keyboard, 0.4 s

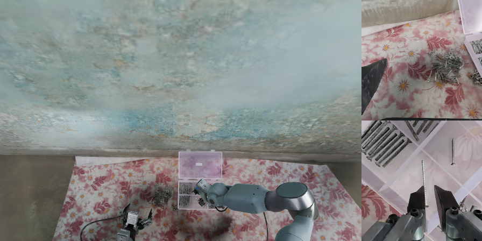R 125 1428 317, -16 98 14, 71 2 70, 13. L -169 1242 247, 18 56 81, 98 0 -22, 101. Camera 1469, 1 87 49, 100 -1 0

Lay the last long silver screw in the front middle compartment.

R> a1 f3 w40 k5 e1 l6
